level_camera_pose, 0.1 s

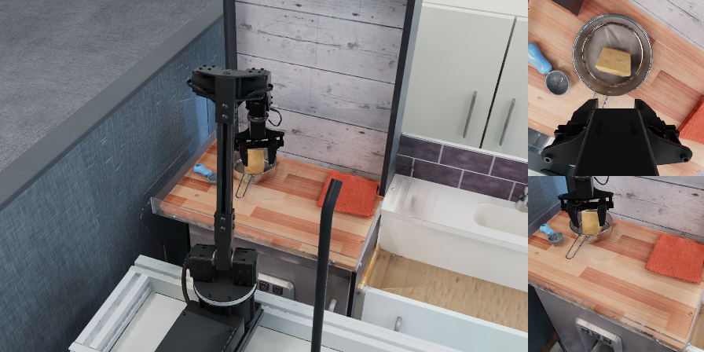R -16 695 933, -1 100 1, 99 1 11, 40. Camera 767, 0 62 78, 100 1 0
R496674483499600501599501511040

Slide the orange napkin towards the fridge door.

R514673478500600501596501471041
